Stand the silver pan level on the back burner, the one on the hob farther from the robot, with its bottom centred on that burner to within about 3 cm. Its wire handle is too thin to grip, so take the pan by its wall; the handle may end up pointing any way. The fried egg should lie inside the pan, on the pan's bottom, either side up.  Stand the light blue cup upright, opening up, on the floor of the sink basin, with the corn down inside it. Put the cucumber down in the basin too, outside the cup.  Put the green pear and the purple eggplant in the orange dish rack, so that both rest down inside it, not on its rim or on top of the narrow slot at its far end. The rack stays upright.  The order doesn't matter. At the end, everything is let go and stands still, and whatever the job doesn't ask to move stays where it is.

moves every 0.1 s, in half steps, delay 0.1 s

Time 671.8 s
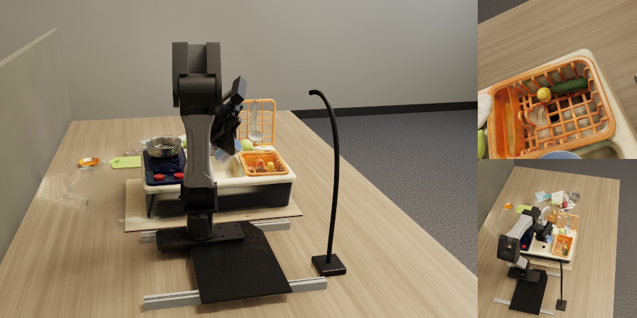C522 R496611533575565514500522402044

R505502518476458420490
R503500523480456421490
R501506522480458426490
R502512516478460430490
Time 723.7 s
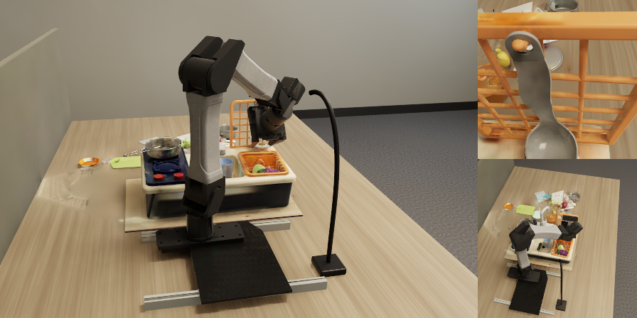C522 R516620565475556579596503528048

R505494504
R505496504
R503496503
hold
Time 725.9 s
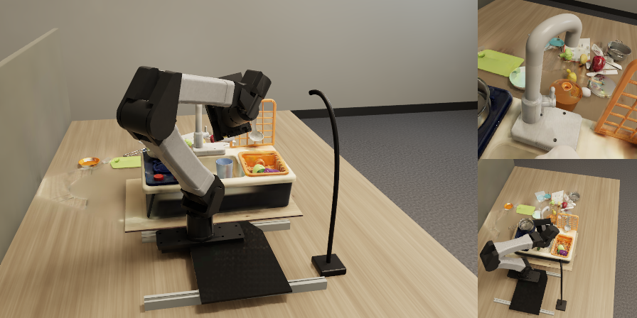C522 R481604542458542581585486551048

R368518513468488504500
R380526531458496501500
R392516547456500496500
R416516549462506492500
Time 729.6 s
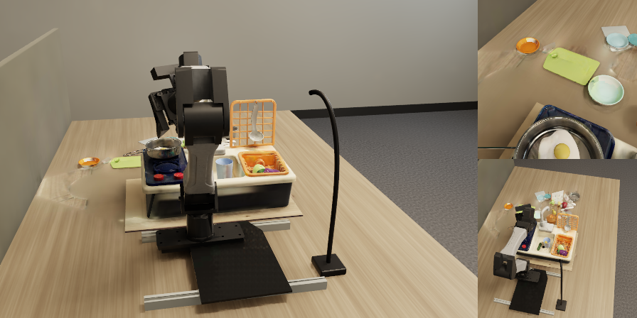C522 R452603541448561560576501564057

R501464507499492497500
R500470511504494500500
R500462515513496501500
R499460517513496501500
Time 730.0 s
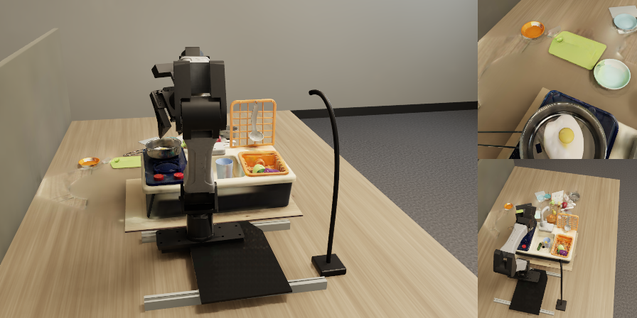C522 R452603540448566555575505566057

R499460517513496501500
R500460515514496502500
R500468511513496501500
R499482506508498501500
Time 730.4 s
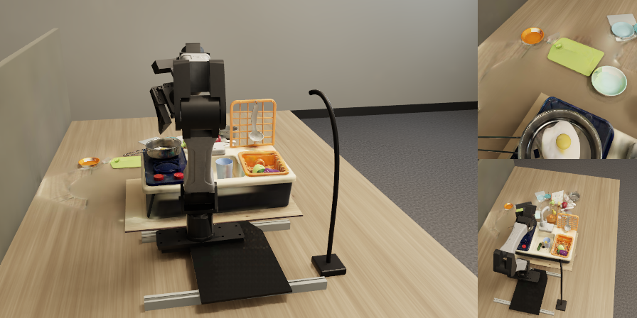C522 R452600541447563557575503567057

R498486504
R499490502
R499492502
R501494503
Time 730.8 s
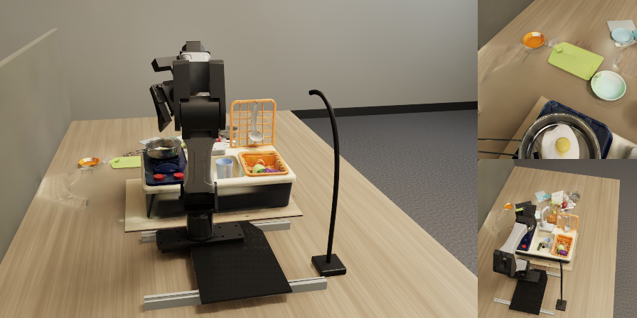C522 R452599542447562557574502567057

hold
hold
hold
hold
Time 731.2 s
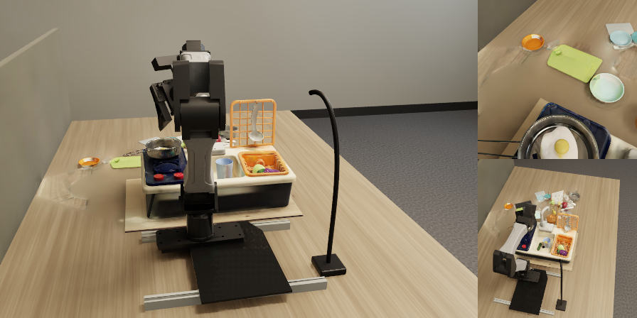C522 R452598542447562558574501567057

hold
hold
hold
hold
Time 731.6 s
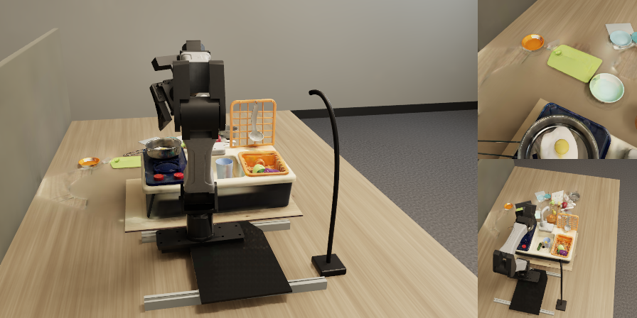C522 R452598542447562558574501567057

hold
hold
hold
hold
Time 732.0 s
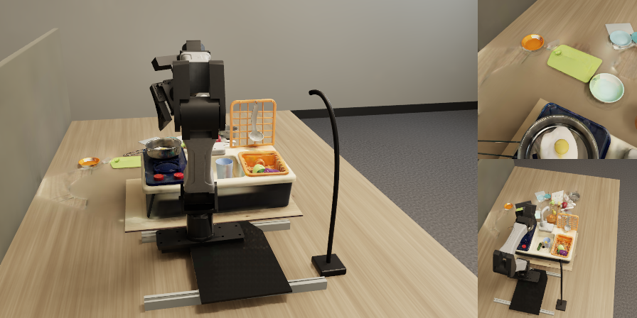C522 R452598542447562558574501567057

hold
hold
hold
hold
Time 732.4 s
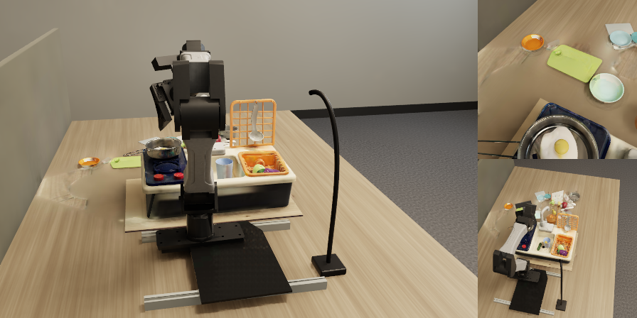C522 R452598542447562558574501567057

done
